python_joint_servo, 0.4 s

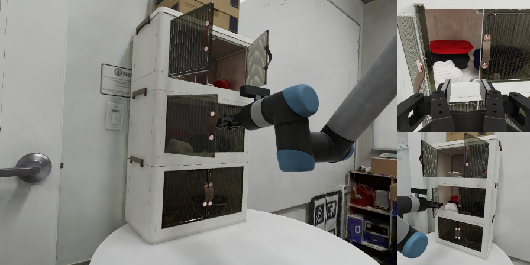R joints -187 -61 114 -222 -88 0, 717 58 419, 98 -9 -19, -9 -100 0, 40. Camera 147 562 389, 82 -57 0, -57 -82 5
arm.servo_j([-3.260, -1.065, 1.984, -3.867, -1.540, -0.005])
arm.gripper.move(0.040)

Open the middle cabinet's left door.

arm.servo_j([-3.220, -1.089, 1.998, -3.832, -1.515, -0.011])
arm.gripper.move(0.039)
